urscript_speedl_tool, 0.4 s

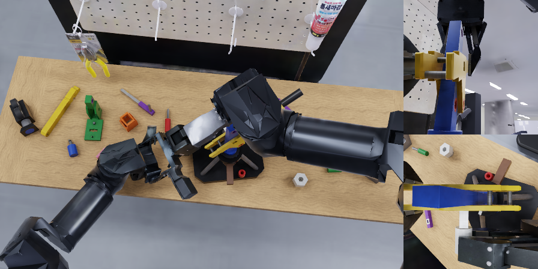R 125 837 357, 29 95 15, -46 0 89, 29. L 35 869 375, 81 -44 39, 40 90 19, 20. Camera 1164, 0 93 36, 100 0 0

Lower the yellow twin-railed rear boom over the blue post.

speedl(in_tool([-0.001, -0.001, 0.000, 0.00, 0.00, 0.00]), a=5) # right
rq_move(255) # right
speedl(in_tool([0.023, 0.000, 0.000, 0.00, -0.01, 0.00]), a=5) # left
rq_move(255) # left
